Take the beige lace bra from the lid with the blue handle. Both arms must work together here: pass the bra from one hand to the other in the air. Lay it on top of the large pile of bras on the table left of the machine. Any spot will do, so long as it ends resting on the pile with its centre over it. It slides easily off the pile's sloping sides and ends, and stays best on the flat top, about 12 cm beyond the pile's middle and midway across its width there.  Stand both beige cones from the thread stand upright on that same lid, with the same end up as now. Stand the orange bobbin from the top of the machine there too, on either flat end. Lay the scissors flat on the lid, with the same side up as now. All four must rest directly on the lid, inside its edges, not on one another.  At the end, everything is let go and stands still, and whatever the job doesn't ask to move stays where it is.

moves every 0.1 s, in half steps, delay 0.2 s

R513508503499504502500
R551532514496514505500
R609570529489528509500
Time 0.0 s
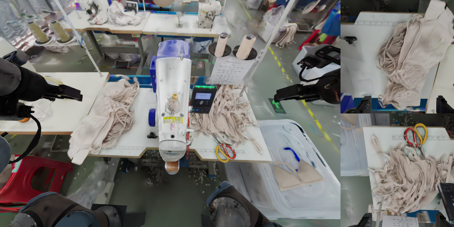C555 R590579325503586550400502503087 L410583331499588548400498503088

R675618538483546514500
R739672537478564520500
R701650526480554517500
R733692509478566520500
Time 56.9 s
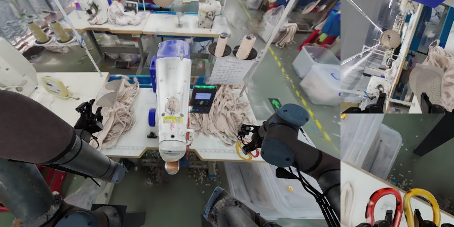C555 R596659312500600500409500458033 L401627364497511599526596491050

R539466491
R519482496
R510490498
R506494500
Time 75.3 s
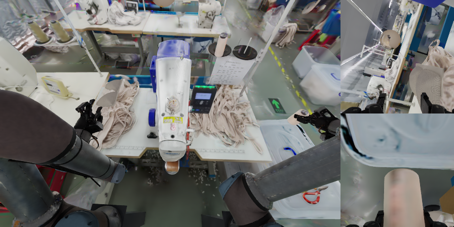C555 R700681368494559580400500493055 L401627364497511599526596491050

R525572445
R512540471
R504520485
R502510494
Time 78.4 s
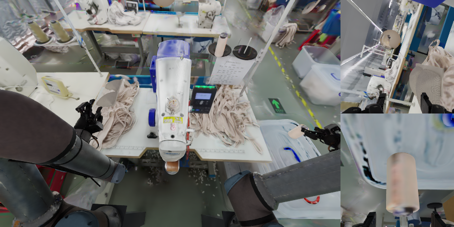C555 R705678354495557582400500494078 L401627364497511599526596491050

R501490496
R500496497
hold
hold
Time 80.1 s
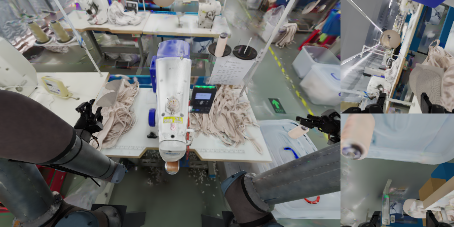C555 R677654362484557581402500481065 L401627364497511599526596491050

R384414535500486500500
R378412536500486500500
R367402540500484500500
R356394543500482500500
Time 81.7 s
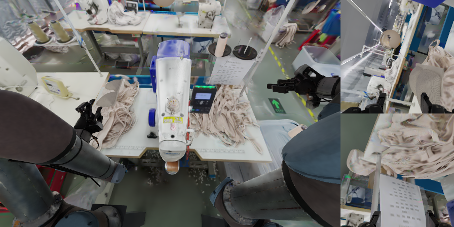C555 R616608383464557574410500456065 L401627364497511599526596491050

R392412569498488499500
R383404579498486499500
R376398591500486500500
R404424573500490500500
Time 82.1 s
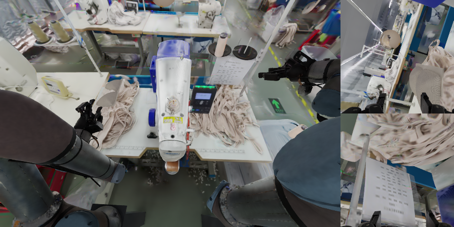C555 R603597391460557572413500451065 L401627364497511599526596491050

R402422579500490500500
R399420585500490500500
R392412597500488500500
R383404605500488500500
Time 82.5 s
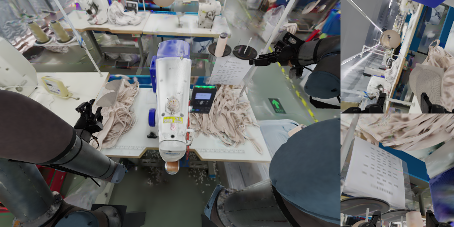C555 R592589399457557570415500448065 L401627364497511599526596491050

R409426583499490502500
R405424585499490502500
R433446561499494502500
R453462544
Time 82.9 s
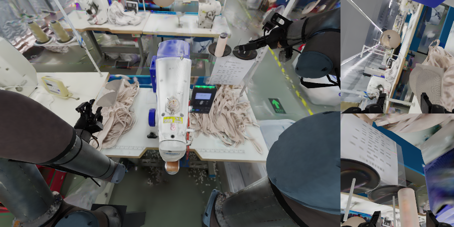C555 R580578411454557568417500444065 L401627364497511599526596491050

R471478525
R486490514
R492496506
R496500505
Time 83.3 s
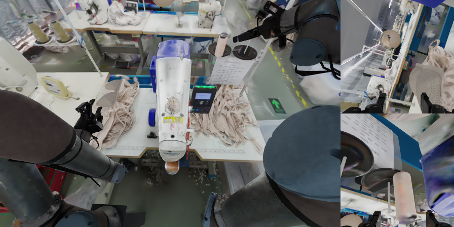C555 R574573415452557567418500442065 L401627364497511599526596491050

hold
hold
hold
hold
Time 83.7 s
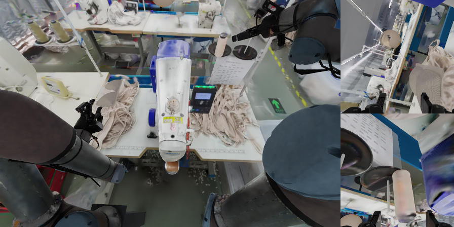C555 R573573416452557567418499442065 L401627364497511599526596491050

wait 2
R495506506
R488514511
R482522519
R475528523
R474532525
R478526520
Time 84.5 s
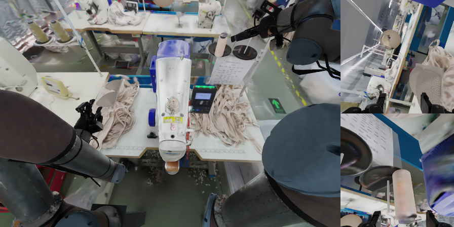C555 R572575418452557567418500442065 L401627364497511599526596491050

R478526523
R479526524
R478528529
R477528530
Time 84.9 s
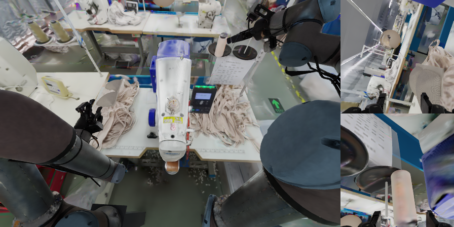C555 R569578420452557567418500442065 L401627364497511599526596491050

R476526532
R474526533
R477524530
R478524529
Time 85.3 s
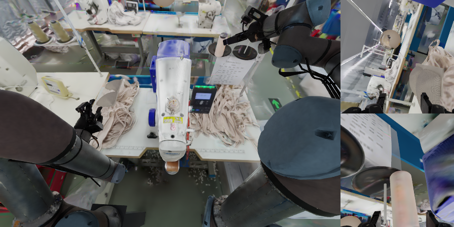C555 R567582424452557567418499442065 L401627364497511599526596491050

R481522529
R483518523
R487514518
R493510512501502498460
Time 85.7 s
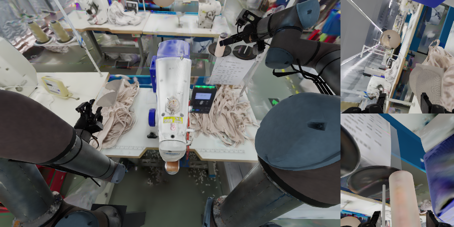C555 R564585427452557567418499442065 L401627364497511599526596491050

R495506506501502498460
R497502503500502500460
hold
R497504500500500500460
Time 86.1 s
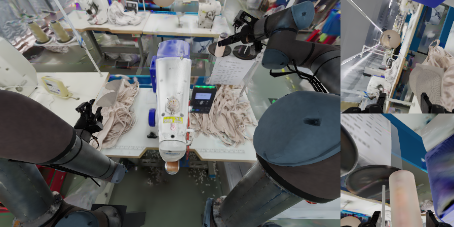C555 R563585429453557567418500443054 L401627364497511599526596491050

R499502502500500500460
R499502502500500500460
R500502500500500500460
hold
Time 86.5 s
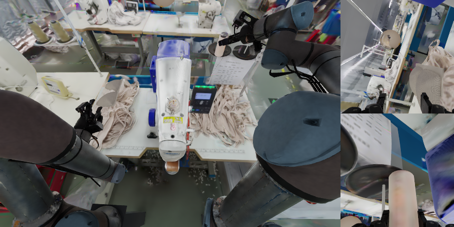C555 R563585429453557568418500443041 L401627364497511599526596491050

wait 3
R500474500
R498446499
R529420469
R556396440
R583386411
R573408423
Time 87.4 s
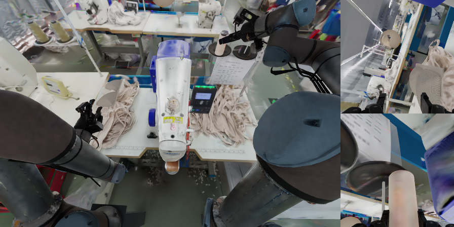C555 R565580427453557567418499443041 L401627364497511599526596491050

R582408412
R588408405
R600402394
R581420414
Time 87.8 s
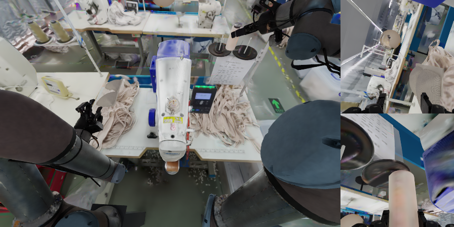C555 R576568416453557567418499443041 L401627364497511599526596491050

R586414408
R590408403
R571426422
R551444443
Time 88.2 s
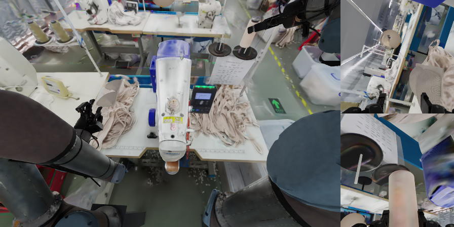C555 R587559405453557567418499443041 L401627364497511599526596491050

R530462465
R514476480
R506484490
R502488494
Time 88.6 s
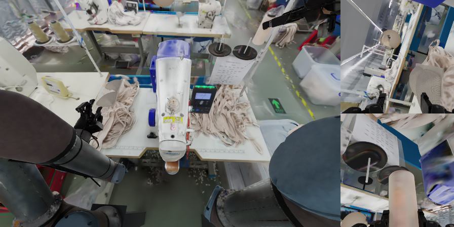C555 R591554400453557567418499443041 L401627364497511599526596491050

R500490497
R498494499
R500496500
hold
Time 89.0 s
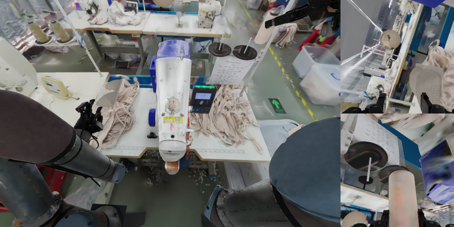C555 R592553399453557567418500443041 L401627364497511599526596491050

hold
hold
R518522507
R570578522498504499490
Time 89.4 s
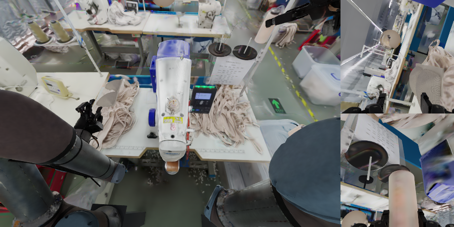C555 R592552399453557568418500443041 L401627364497511599526596491050

R646664534498508499490
R638658532496508499490
R702738527496512499490
R659690516497508500490
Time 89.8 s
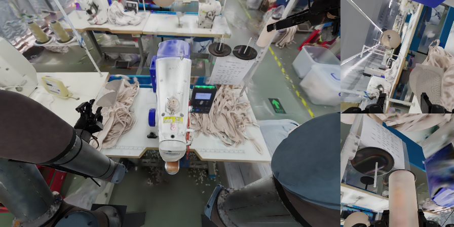C555 R604566402455557568417501445041 L401627364497511599526596491050

R717774494497512500490
R668720490497510500490
R627670486497508500490
R665742456499512502490
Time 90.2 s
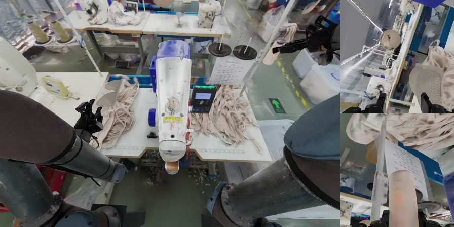C555 R624590404458558570415500448041 L401627364497511599526596491050

R627694461500510500490
R677792417500514500490
R637736427500512500490
R600680440500508500490
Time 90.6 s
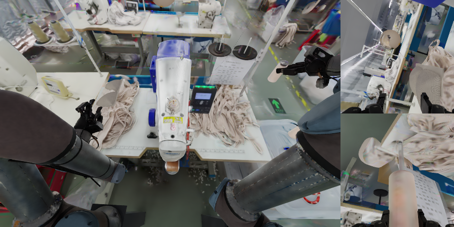C555 R642614400461559571412500452041 L401627364497511599526596491050

R612738401499512502490
R582686418499510502490
R600758369500514503490
R572702393500512503490
